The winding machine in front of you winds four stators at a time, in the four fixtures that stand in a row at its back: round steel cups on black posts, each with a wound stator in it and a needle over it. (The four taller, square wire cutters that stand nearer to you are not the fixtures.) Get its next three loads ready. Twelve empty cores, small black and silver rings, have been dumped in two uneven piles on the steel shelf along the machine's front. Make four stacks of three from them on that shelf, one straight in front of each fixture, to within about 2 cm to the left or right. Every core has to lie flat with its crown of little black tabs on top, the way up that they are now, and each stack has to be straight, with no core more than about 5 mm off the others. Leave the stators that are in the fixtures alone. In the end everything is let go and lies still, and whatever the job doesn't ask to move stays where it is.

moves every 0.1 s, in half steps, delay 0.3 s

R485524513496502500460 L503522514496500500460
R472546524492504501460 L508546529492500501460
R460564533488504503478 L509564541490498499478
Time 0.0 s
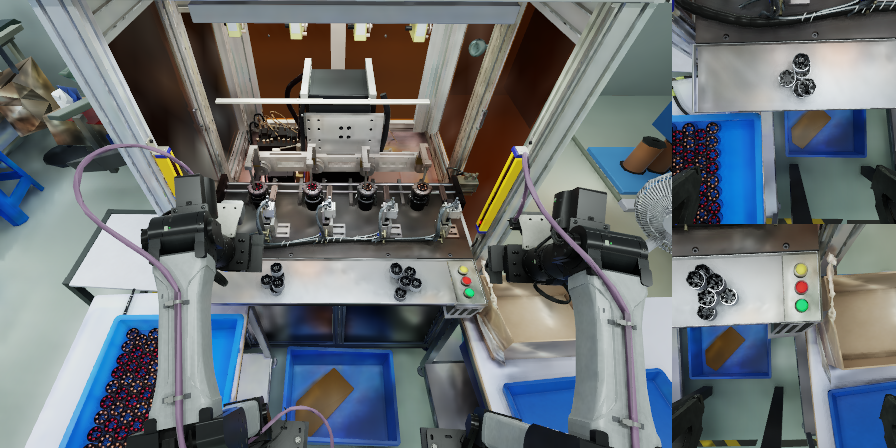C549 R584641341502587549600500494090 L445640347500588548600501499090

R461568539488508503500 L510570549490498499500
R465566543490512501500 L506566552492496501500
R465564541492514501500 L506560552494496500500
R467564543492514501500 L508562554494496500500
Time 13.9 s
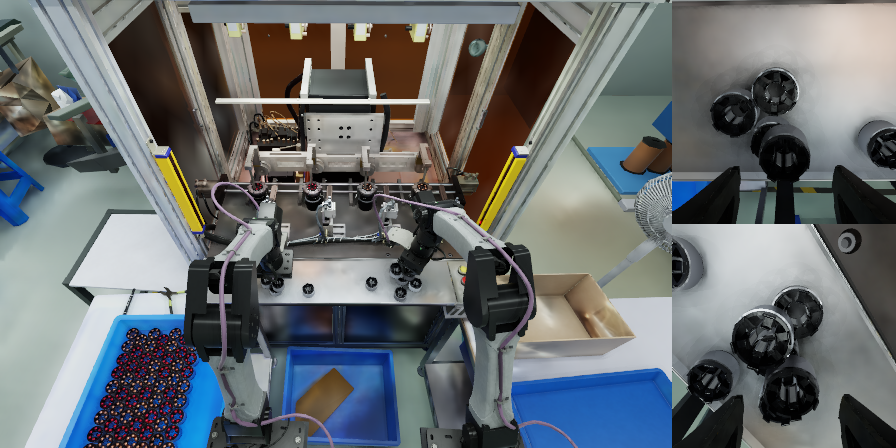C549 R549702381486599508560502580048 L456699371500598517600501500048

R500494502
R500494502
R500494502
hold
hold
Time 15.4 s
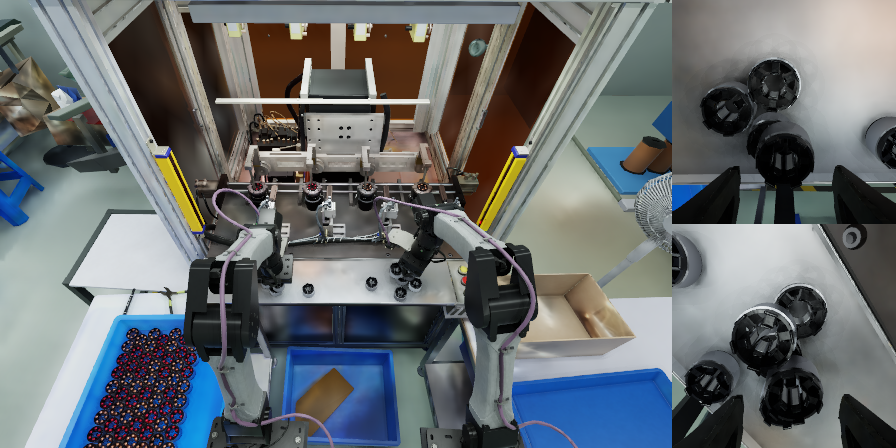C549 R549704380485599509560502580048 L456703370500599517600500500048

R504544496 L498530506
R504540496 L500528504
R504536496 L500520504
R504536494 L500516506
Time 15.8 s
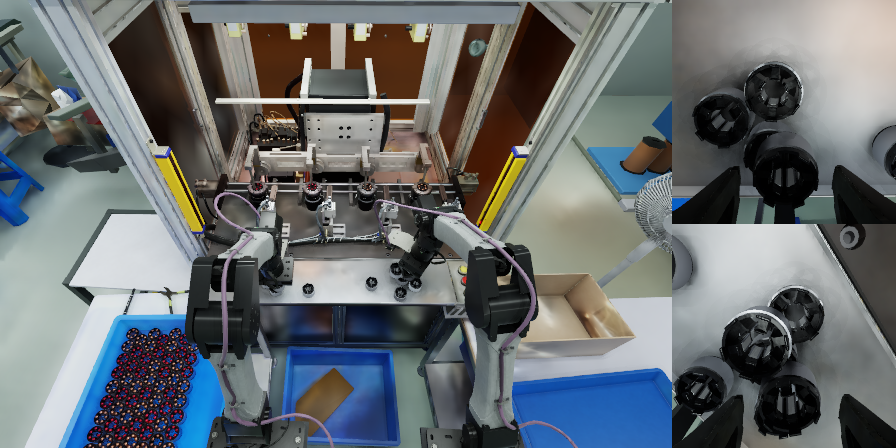C549 R549705381485598510560501580048 L456705370500599517600500500048

R503534492 L500514504
R503532492 L500514504
R502524496 L500514502
R502516498 L500512502
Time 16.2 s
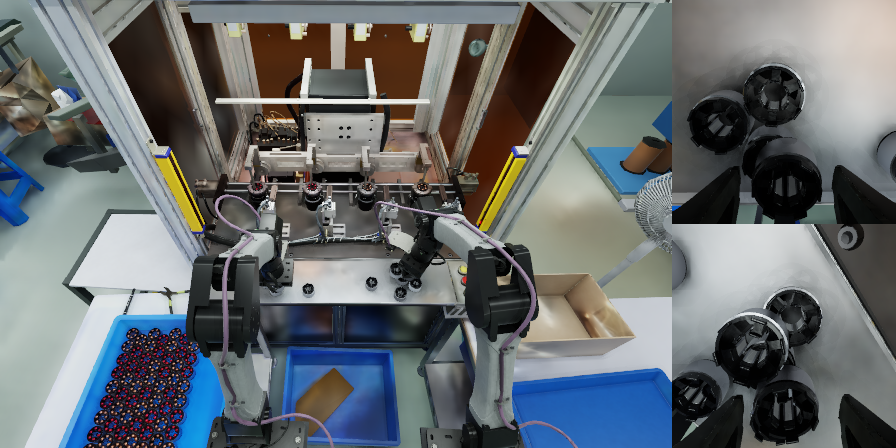C549 R549707381485598511560500580048 L456707370500598518600500500048

R500506498 L500504502
hold
hold
hold
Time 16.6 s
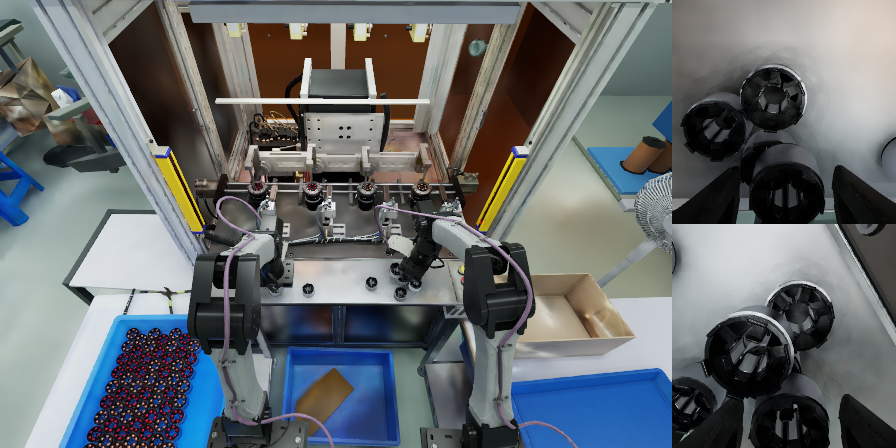C549 R550710380485599509560502580048 L456709370500599517600500500048

R500498500500500500478 L500498502500500500478
R500498500500500500478 L500498502500500500478
R500498500500500500488 L500498502500500500488
R500498500500500500493 L500498502500500500494
R500498500500500500493 L500498502500500500494
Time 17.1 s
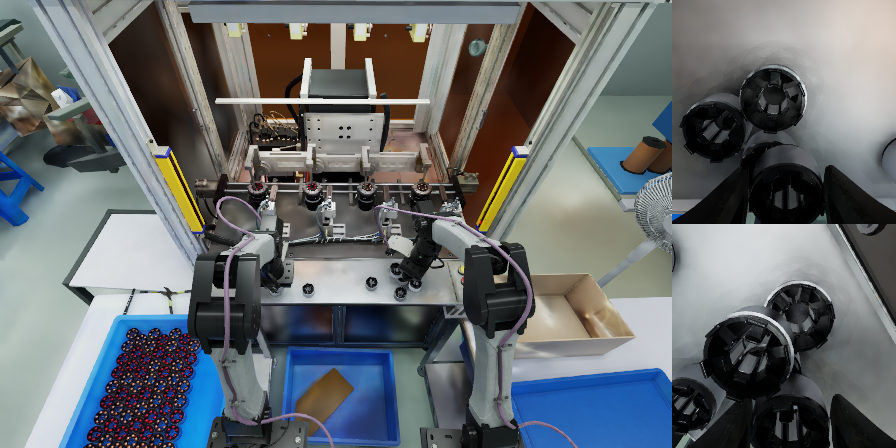C549 R550710380485599508560502580037 L456709370500599517600500500036

R500498500500500500493 L500498502500500500494
L500498502500500500504
hold
R506450498 L500450500
R510400497 L500400500
R536404503502514500490 L530406498
R559420511506528500490 L560430491
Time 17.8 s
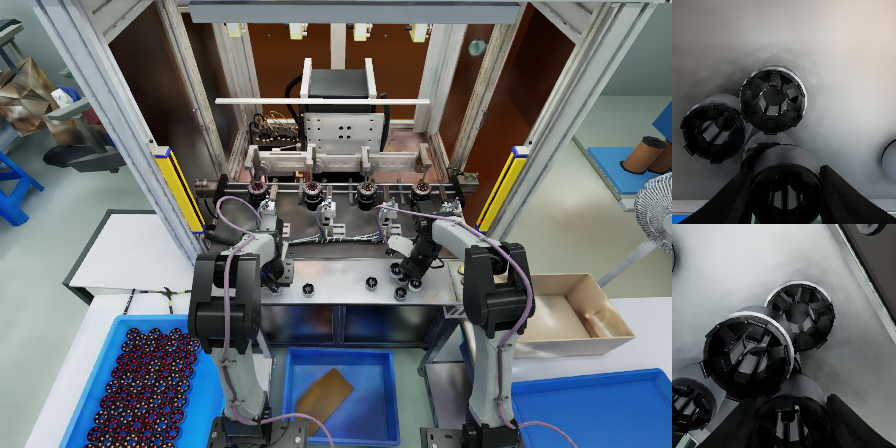C549 R550710380485599508560502580034 L456709370500599516600500500034

R554450500504526500490 L556464478
R560476501502534500490 L568490477
R561486505504538500490 L569498483500494500500
R545486507504532500490 L551498490502492502500
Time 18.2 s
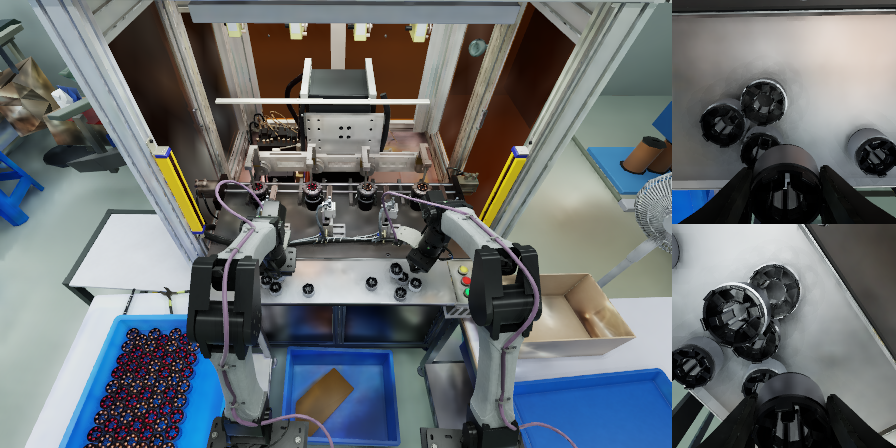C549 R555702381486599509564503576034 L460699372501599517600500498034

R547502510506536498490 L555514490504492502500
R543512515508538497490 L550528492502490502500
R535514513508534497490 L538532493502490502500
R525520514508530497490 L522536494500492502500
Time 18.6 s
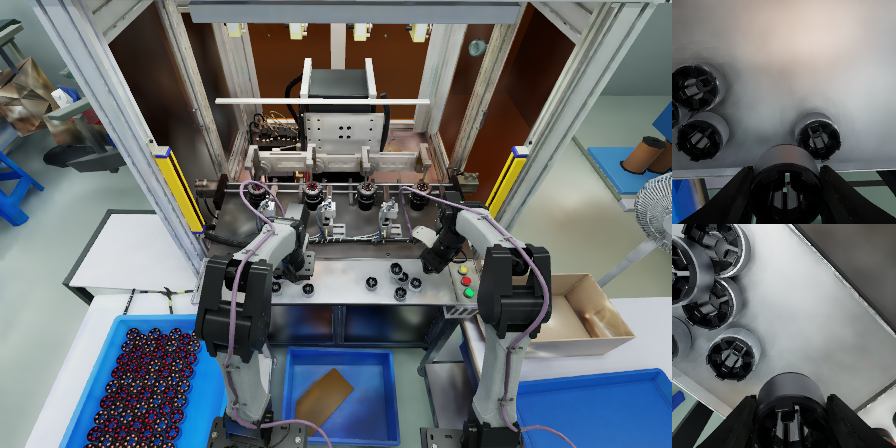C549 R564703380487599508576504565034 L471699370502599515600499496034

R513524517510526497490 L506530496502494502500
R505528516508522497490 L500526498502494504500
R503528516508520497490 L498522498502496504500
R501522518508516497490 L498520498502496504500
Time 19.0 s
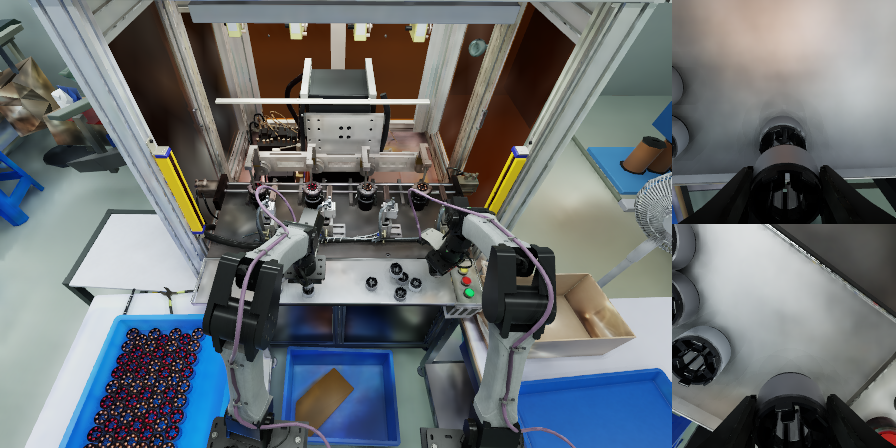C549 R569707380489599510584504553034 L477703369502599515600499498034

R501524514506514498490 L498518496
R501524512504512498490 L498518494
R501524510502512498490 L498518494
R501524508502512498490 L498518494
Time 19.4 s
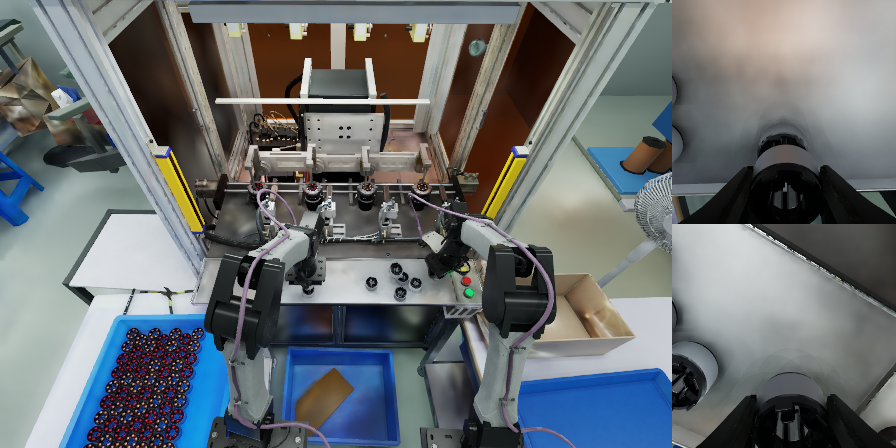C549 R570711381490599513588503547034 L477705370501599516600499498034

R501522508502510498490 L498516494
R500514506504508498490 L498514494
R501510508504506498490 L497512492
R501506508504504498490 L497510492
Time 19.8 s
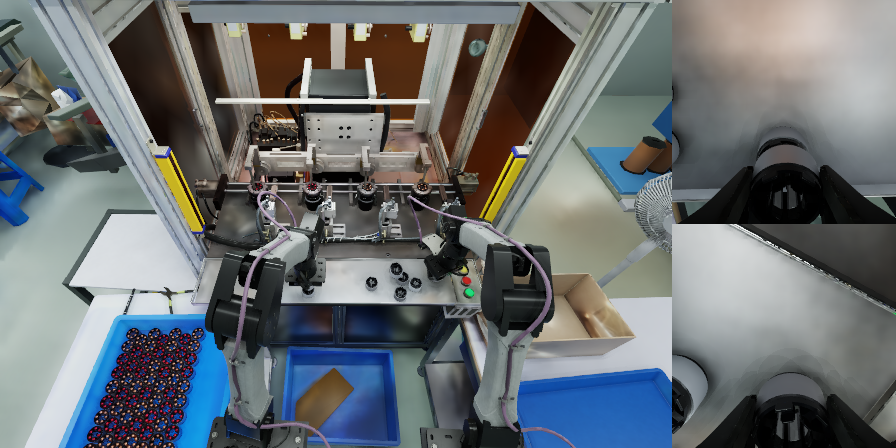C549 R570714381491599513590503543034 L477706370501599517600499499034

R501502508 L497510492
R501502508 L497510492
R500502506 L497508492
R500502504 L500504496
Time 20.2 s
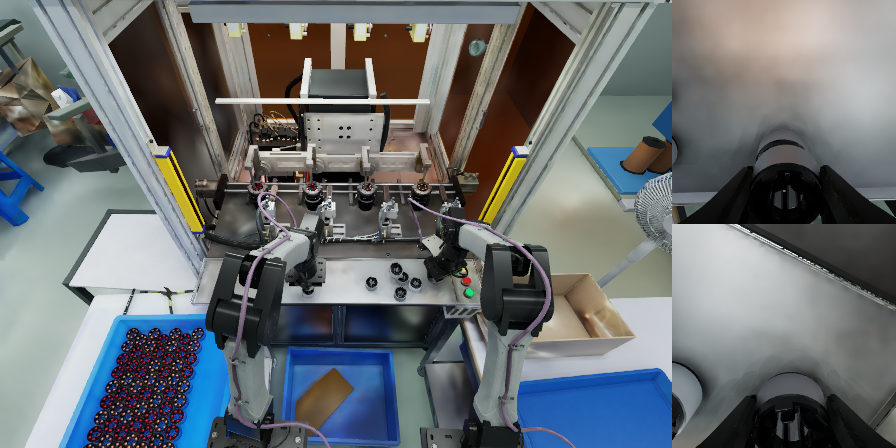C549 R570715381491599513591503541034 L477707370501599517600499499034

hold
hold
hold
hold
